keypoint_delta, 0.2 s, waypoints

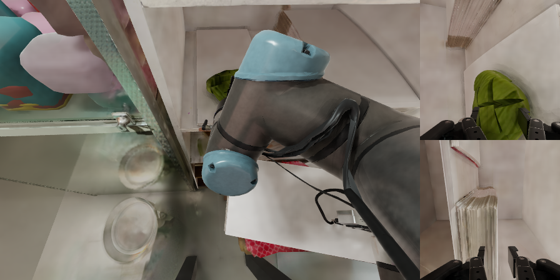R 383 316 130, 21 0 98, 0 -100 0, 33. L 73 329 325, 14 43 89, -7 90 -42, 56. Camera 410, 2 89 46, 100 -2 0

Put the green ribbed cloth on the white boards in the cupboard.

R500499500500505500500496501 L493491466501495503500503499
